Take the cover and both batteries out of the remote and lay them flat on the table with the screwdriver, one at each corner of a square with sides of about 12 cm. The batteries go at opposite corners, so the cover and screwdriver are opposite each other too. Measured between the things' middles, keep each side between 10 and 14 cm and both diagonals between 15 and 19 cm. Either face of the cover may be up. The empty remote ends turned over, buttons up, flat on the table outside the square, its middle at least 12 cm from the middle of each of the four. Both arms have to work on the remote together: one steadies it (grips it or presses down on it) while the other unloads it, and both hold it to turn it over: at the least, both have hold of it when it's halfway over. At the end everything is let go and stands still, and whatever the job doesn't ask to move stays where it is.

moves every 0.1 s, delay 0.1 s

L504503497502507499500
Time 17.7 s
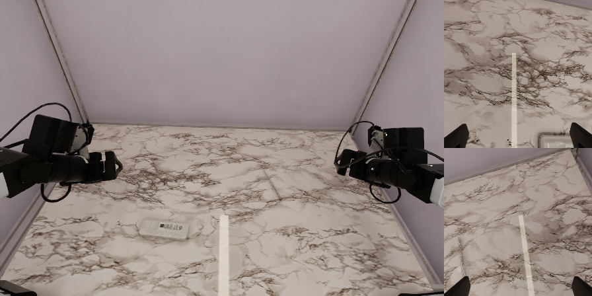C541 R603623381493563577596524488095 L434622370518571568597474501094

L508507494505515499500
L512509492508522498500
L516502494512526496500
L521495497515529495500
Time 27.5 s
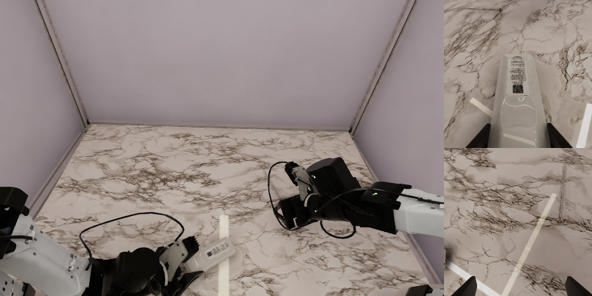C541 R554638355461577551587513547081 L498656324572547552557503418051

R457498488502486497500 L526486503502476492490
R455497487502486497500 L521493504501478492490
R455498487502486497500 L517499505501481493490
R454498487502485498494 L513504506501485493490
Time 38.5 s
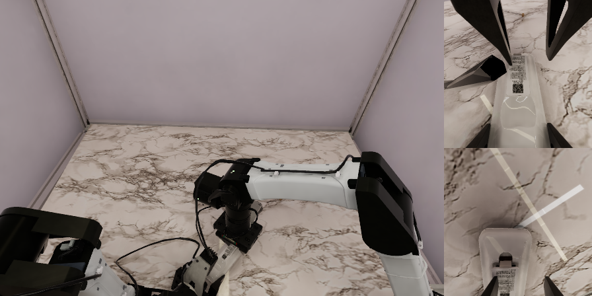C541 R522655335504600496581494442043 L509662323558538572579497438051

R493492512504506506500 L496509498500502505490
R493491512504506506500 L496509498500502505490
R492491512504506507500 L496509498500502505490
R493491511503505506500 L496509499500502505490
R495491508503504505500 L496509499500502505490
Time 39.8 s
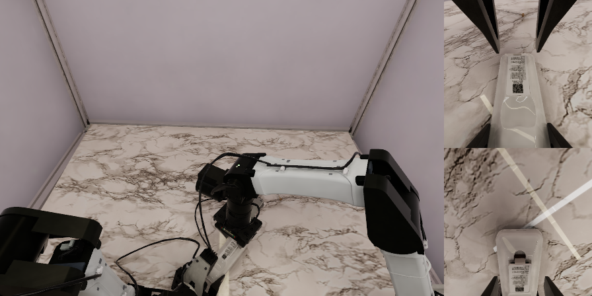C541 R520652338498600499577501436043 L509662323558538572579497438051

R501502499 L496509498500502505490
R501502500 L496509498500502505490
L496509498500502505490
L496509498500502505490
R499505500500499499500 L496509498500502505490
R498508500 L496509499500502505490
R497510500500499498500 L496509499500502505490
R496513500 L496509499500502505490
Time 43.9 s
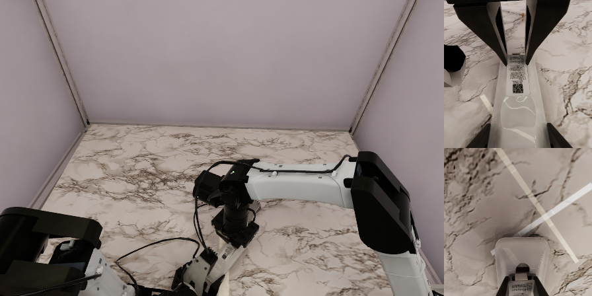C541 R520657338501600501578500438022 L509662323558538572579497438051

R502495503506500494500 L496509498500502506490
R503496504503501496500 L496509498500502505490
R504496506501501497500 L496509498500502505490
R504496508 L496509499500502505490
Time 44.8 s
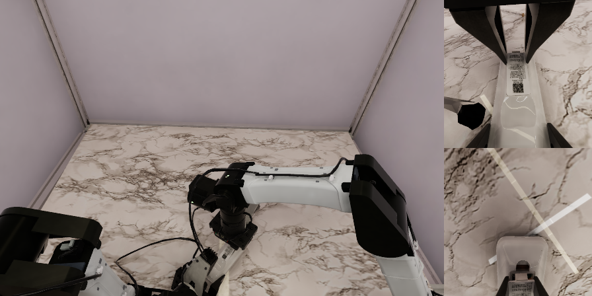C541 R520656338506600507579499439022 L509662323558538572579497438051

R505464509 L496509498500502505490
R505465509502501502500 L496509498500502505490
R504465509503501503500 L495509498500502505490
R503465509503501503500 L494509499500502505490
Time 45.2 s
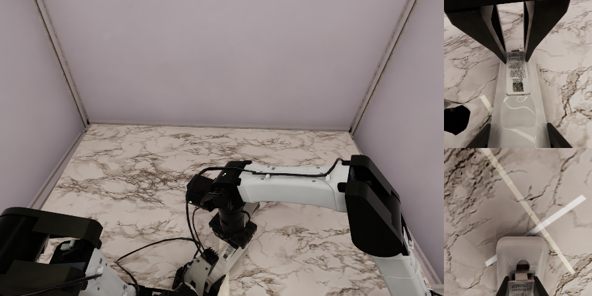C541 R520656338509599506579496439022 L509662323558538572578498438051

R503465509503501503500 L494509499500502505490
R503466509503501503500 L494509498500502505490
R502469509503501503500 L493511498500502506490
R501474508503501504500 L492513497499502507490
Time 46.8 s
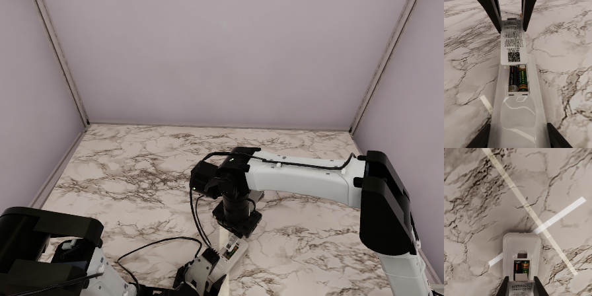C541 R522648341508599508579498438022 L509662323559538571578498437051

R500498499 L492509498500501505490
R500497499 L492509498500501505490
R500497499 L492509498500501505490
R500497499 L492509498500501505490
R500497500 L492509498500501505490
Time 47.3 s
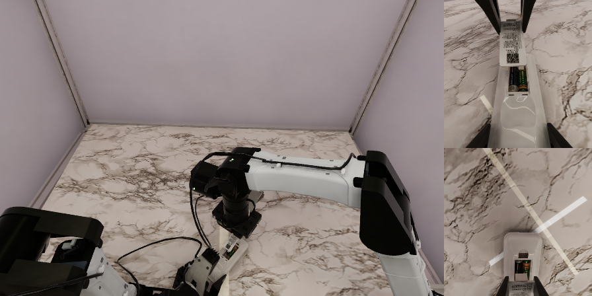C541 R522648341508599508578499438022 L509662323559538571578498437051

R500497500 L492509498500501505490
R513498507499493501500 L492509498500501505490
R526499514498486501500 L492509498500501505490
R528498515498485501500 L492509498500501505490
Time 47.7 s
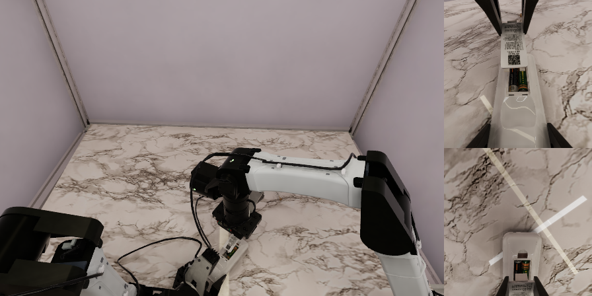C541 R523649340508599507579498439022 L509662323559538571578498437051

R531495523498482503500 L492509498500501505490
R531495525499478504500 L492509498500501505490
R525498519499479504500 L492509498500501505490
R527498521498477504500 L492509498500501505490
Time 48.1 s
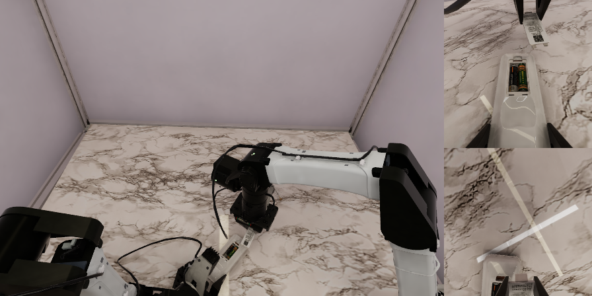C541 R534649345507600504587496450022 L509662323559538571578498437051

R528498522498475504500 L492509498500501505490
R524499519499478503500 L492509498500501505490
R529499521499477503500 L492509498500501505490
R530499522499475504500 L492509498500501505490
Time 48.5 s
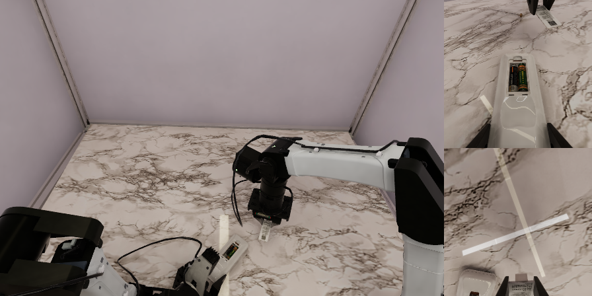C541 R544649350505600501594496465022 L509662323559538571578498437051

R525499518499478503500 L492509498500501505490
R529500520498476503500 L492509498500501505490
R530502521498474503500 L492509498500501505490
R523502516498478503500 L492509498500501505490
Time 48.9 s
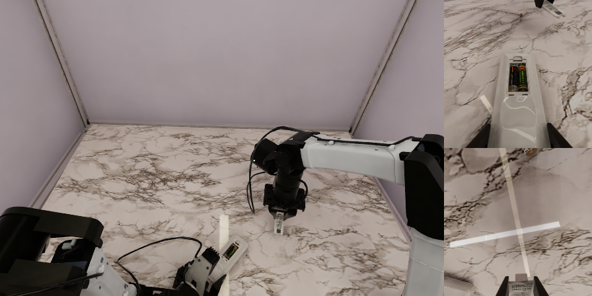C541 R552650355503600499598497479022 L509662323559538571578498437051

R518511513499483503500 L492509498500501505490
R510516510501486503500 L492509498500501505490
R505519507501489503500 L492509498500501505490
R502518508502492502500 L492509498500501505490
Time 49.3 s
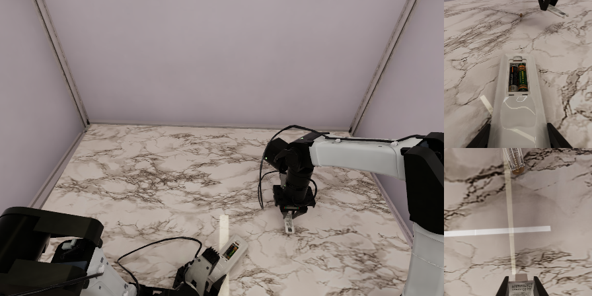C541 R560654358502600496600498496022 L509662323559538571578498437051

R500516510502495503500 L492509498500501505490
R500517509502496502500 L492509498500501505490
R501517507501497501500 L492509498500501505490
R501517506 L492509498500501505490
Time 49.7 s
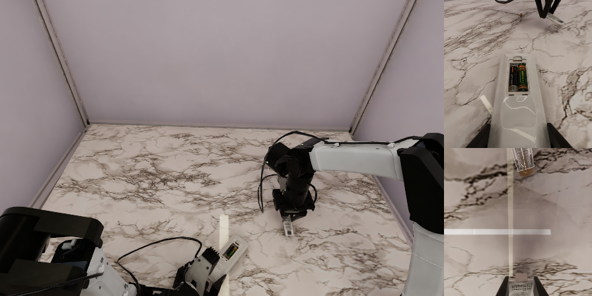C541 R560657359500600497600500499022 L509662323559538571578498437051

R501515505 L492509498500501505490
R501516505 L492509498500501505490
R502518504 L492509498500501505490
R502520503 L492509498500501505490
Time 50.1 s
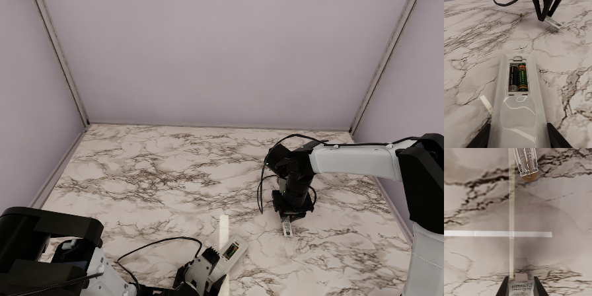C541 R560659359499600499600501500022 L509662323559538571578498437051

R503518503 L492509498500501505490
R503514503 L492508498500501505490
R502511504 L492509498500501505490
R502510503499498499514 L492509498500501505490
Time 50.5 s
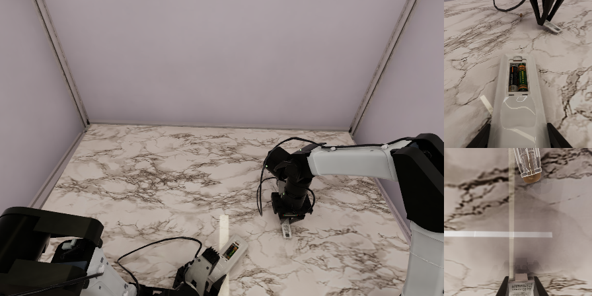C541 R560661359499600499600501500022 L509662323559538571578498437051

R503510503498498499514 L492509498500501505490
R503510503498498499511 L492509498500501505490
R503509502 L492509498500501505490
R501505502 L492509498500501505490
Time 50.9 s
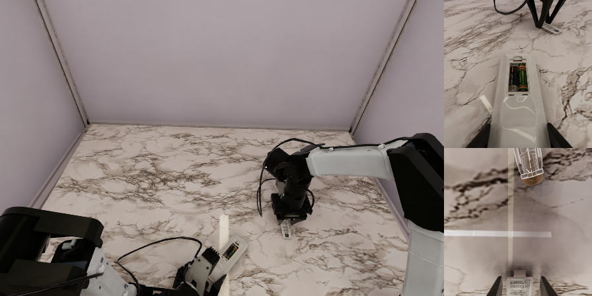C541 R560662360499600498600501501035 L509662323559538571578498437051

R500502502 L492509498500501505490
R500502502 L492509498500501505490
R500502502 L492509498500501505490
R500502502 L492509498500501505490
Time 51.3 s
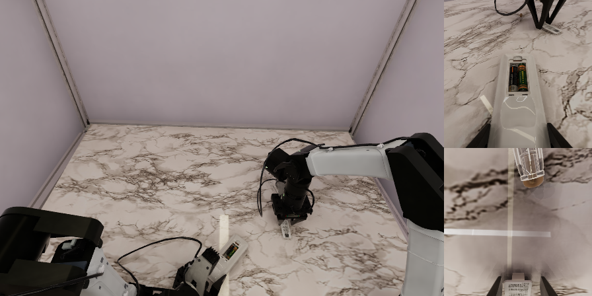C541 R560663360499600497600501502035 L509662323559538571578498437051

R500502502 L492509498500501505490
R500502502 L492508498500501505490
R500502502 L492509498500501505490
R500502502 L492509498500501505490
R500502502 L492509498500501505490
R500502502 L492509498500501505490
R500502502 L492509498500501505490
R500502502 L492509498500501505490
R500502502 L492509498500501505490
R500502502 L492509498500501505490
R500494502 L492509498500501505490
R500486502 L492509498500501505490
R496468499500494501500 L492509498500501505490
R492450497501488503500 L492509498500501505490
R480451490501481506510 L492509498500501505490
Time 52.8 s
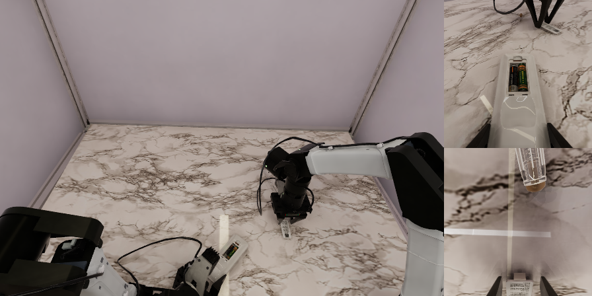C541 R560662360499600497600501502035 L509662323559538571578498437051

R470458480500477508510 L492508498500501505490
R461468472500474509514 L492509498500501505490
R454474468500472510508 L492509498500501505490
R465476477500480509505 L492509498500501505490
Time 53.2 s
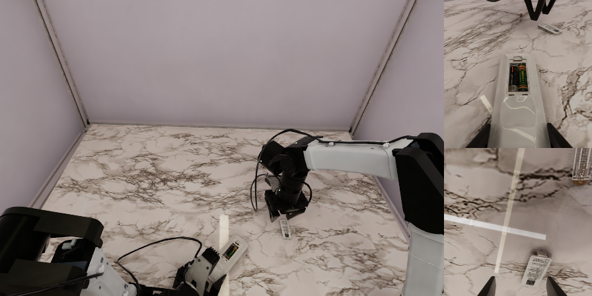C541 R553656357496600496597505523049 L509662323559538571578498437051

R465477480501481509509 L492508498500501505490
R463477481501480510509 L492509498500501505490
R469479484501484508505 L492509498500501505490
R464481478500481509508 L492509498500501505490
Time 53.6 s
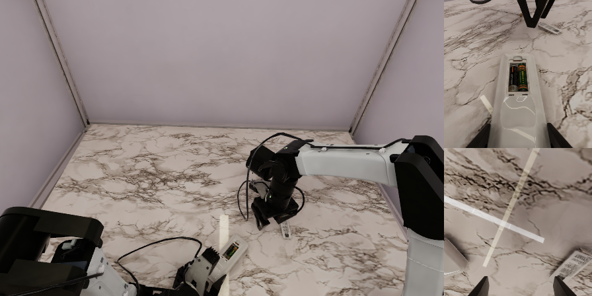C541 R544654352492599493591510541060 L509662323559538571578498437051

R461484477500479509508 L492509498500501505490
R468486482500483508505 L492509498500501505490
R463487480500481508508 L492509498500501505490
R462487480499481509508 L492509498500501505490
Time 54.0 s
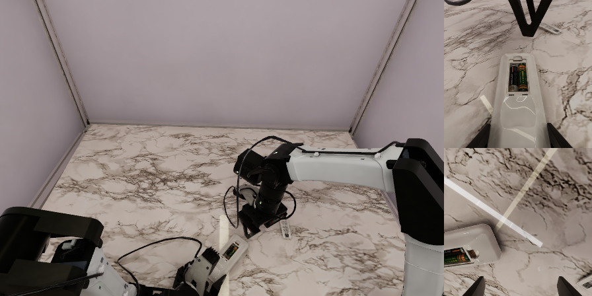C541 R536653347488599491582515556069 L509662323559538571578498437051

R466486484500484508506 L492509498500501505490
R467489482500484508507 L492509498500501505490
R471491483500485508507 L492509498500501505490
R472493485500486508500 L492509498500501505490
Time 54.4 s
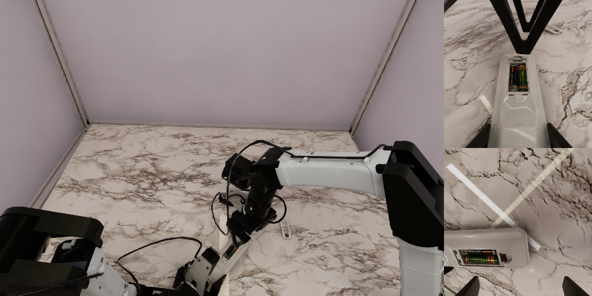C541 R528654343486598488572518567079 L509662323559538571578498437051

R475491489500489508500 L492509498500501505490
R480493492500493507500 L492508498500501505490
R484493495501495506500 L492508498500501505490
R487495496501497506500 L492509498500501505490
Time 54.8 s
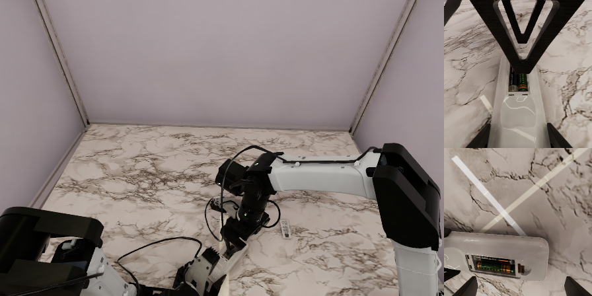C541 R524656341485598486566521572081 L509662323559538571578498437051

R488497495500497505500 L492509498500501505490
R490499494500497504500 L492509498500501505490
R492501492499497503500 L492509498500501505490
R494502491499498503500 L492509498500501505490
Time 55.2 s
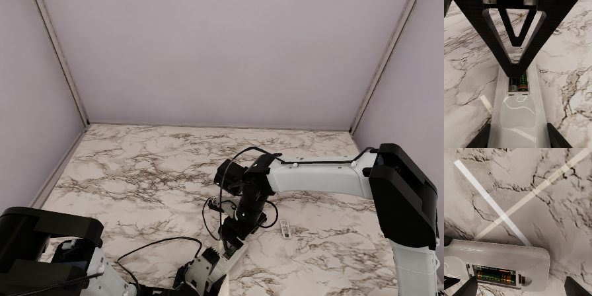C541 R523657342483598487565521573081 L509662323559538571578498437051

R495499490499498503500 L492509498500501505490
R496497490499498502500 L492508498500501505490
R495495490499498502500 L492509498500501505490
R495494490499498502500 L492509498500501505490
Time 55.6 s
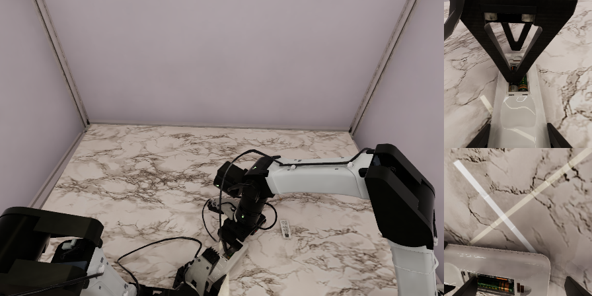C541 R522659342482598487565521573081 L509662323559538571578498437051

R495494490499498502500 L492509498500501505490
R495494490499498502500 L492509498500501505490
R496494491499498502500 L492509498500501505490
R498494494 L492509498500501505490
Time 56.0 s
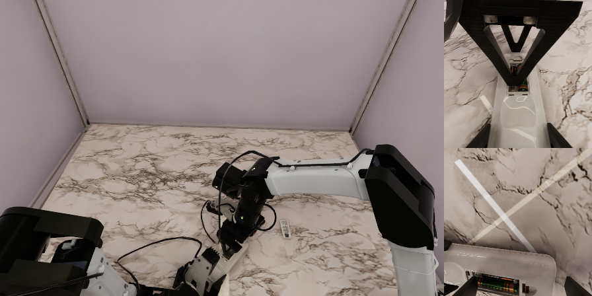C541 R522659341482597487563522574081 L509662323559538571578498437051

R500494497 L492508498500501505490
R500494500 L492509498500501505490
R500494501 L492509498500501505490
R499493502 L492509498500501505490
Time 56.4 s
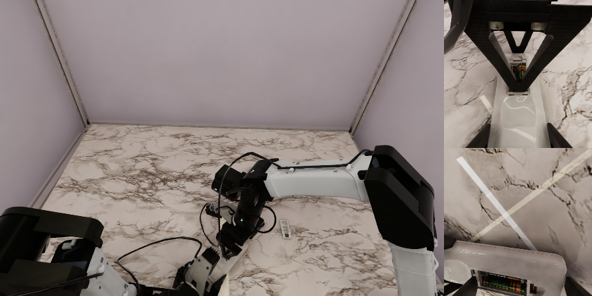C541 R521659339482597485563523574081 L509662323559538571578498437051

R499493502 L492509498500501505490
R499494502 L492509498500501505490
R500497501 L492508498500501505490
L492509498500501505490
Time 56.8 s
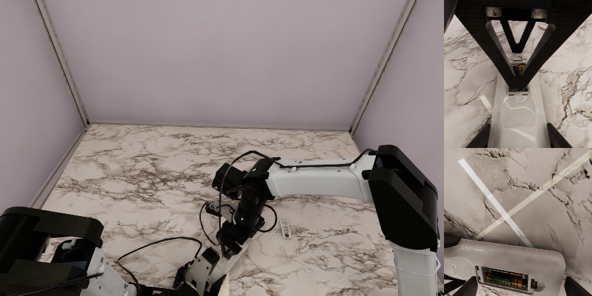C541 R521658339481597486562523575081 L509662323559538571578498437051

L492509498500501505490
L492509498500501505490
L492509498500501505490
R502503501499501500500 L492509498500501505490
R504505501 L492509498500501505490
R505506501 L492509498500501505490
R503507501 L492509498500501505490
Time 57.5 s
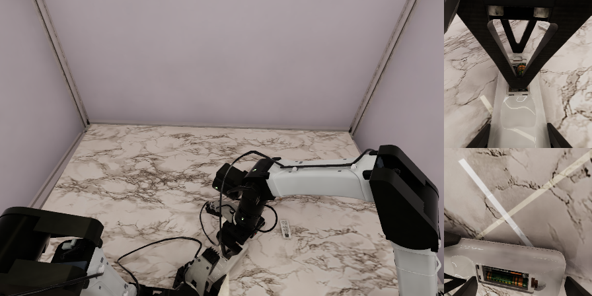C541 R522658339481597486563523575081 L509662323559538571578498437051

R501506503 L492509498500501505490
R499506504 L492509498500501505490
R500507504 L492508498500501505490
R500506503 L492509498500501505490
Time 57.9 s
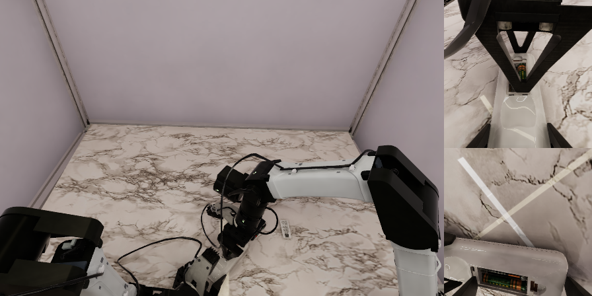C541 R522660339481597485563523574081 L509662323559538571578498437051

R501505503 L492509498500501505490
R501504503 L492509498500501505490
R501504503 L492508498500501505490
R501504503 L492509498500501505490
R501504503 L492509498500501505490
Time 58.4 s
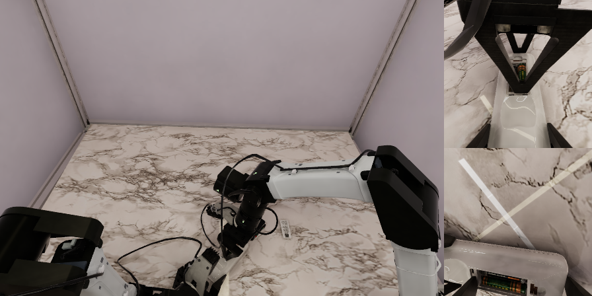C541 R522660339480597485562524574081 L509662323559538571578498437051

R501504501 L492509498500501505490
R501504501 L492509498500501505490
R501504500 L492509498500501505490
R501504499 L492509498500501505490
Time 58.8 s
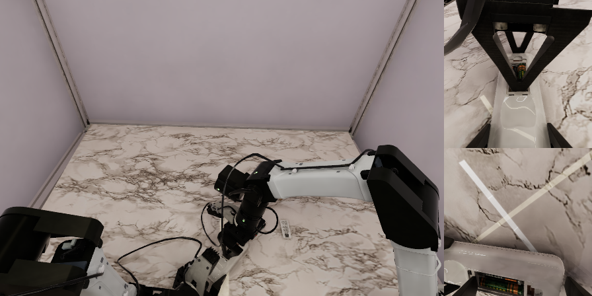C541 R522660339480597486563524574081 L509662323559538571578498437051

R501504499 L492508498500501505490
R501504499 L492509498500501505490
R501504499 L492508498500501505490
R501503499 L492509498500501505490
R501503500 L492509498500501505490
R501503499 L492509498500501505490
R501503499 L492508498500501505490
R503505500499500498500 L492509498500501505490
R506507500499500497500 L492509498500501505490
R507508500499500496500 L492508498500501505490
R506508499499500496500 L492508498500501505490
R505507498499500496500 L492508498500501505490
R505507498500500496495 L492509498500501505490
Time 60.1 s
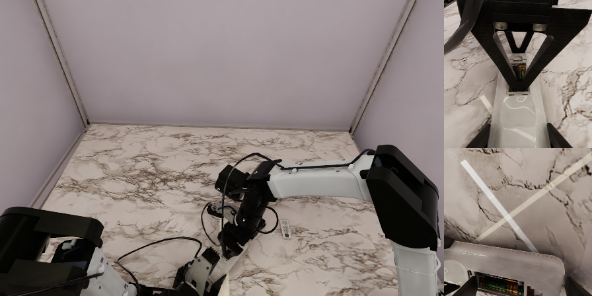C541 R522660339479597485562525574081 L509662323559538571578498437051

R505507497500500496495 L492508498500501505490
R505506498500501496491 L492509498500501505490
R505506499500501496492 L492508498500501505490
R506507499500501496494 L492508498500501505490
